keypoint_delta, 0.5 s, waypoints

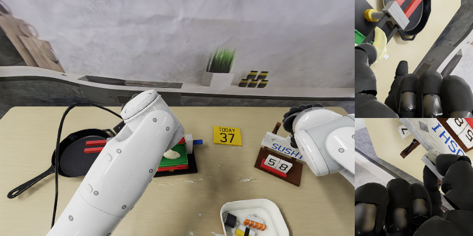R 323 427 327, 12 99 -5, -50 2 -87, 7, tips -29 -154 181, -15 -163 178, -26 -129 97, -21 -133 86, 2 -125 79. L -143 425 360, -45 89 -10, -22 -1 97, 40, tips -42 124 202, -21 170 198, -20 121 110, -9 124 99, -1 121 84. Camera 615, -1 72 70, 100 1 0

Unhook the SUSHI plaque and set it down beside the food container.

R497499493497499496503499507 L500500500499500505501500496t500500500i500500500
